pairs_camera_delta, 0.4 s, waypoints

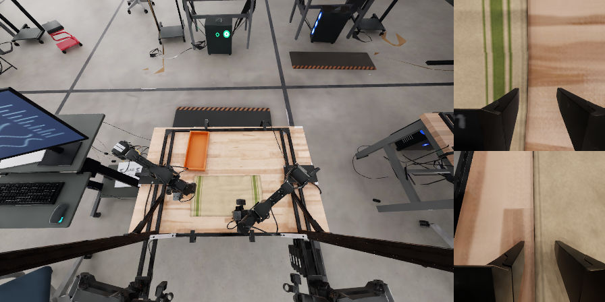R 44 400 920, -62 32 72, -1 -91 40, 28. L -260 268 940, 17 61 77, -98 9 15, 35. Camera 1029, -2 -42 -91

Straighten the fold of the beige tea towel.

R: position x=+1 y=+7 z=+11 rotation rx=+0.2 ry=+0.1 rz=-0.3 grip=-1 | L: rotation rx=+0.0 ry=-0.1 rz=+0.0 grip=+1
